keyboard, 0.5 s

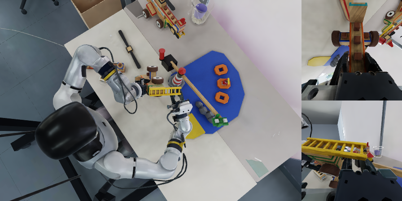R 94 693 186, -24 -21 95, 96 11 27, 16. L -15 744 215, 52 73 45, 2 -54 84, 31. Camera 900, 0 98 19, 100 0 0

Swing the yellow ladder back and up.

R> a4 r37 s25 j1 L> r1 x31
